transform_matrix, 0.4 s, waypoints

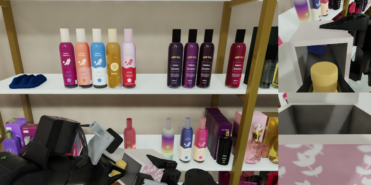R 308 -30 114, 79 62 -2, 29 -35 89, 84. L 256 42 168, 56 -68 -48, -78 -63 -1, 25. Camera -124 -7 498, 95 -1 -32, -1 -100 0
right matrix: -0.542 0.293 0.787 0.308 0.704 -0.353 0.616 -0.030 0.459 0.888 -0.015 0.114; gripper: 0.084
left matrix: 0.292 -0.778 0.556 0.256 -0.378 -0.628 -0.681 0.042 0.879 -0.011 -0.477 0.168; gripper: 0.025

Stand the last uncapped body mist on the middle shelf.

right matrix: -0.538 0.299 0.788 0.308 0.707 -0.349 0.615 -0.030 0.459 0.888 -0.023 0.113; gripper: 0.070
left matrix: 0.289 -0.723 0.628 0.290 -0.367 -0.689 -0.625 0.004 0.884 -0.050 -0.464 0.142; gripper: 0.000
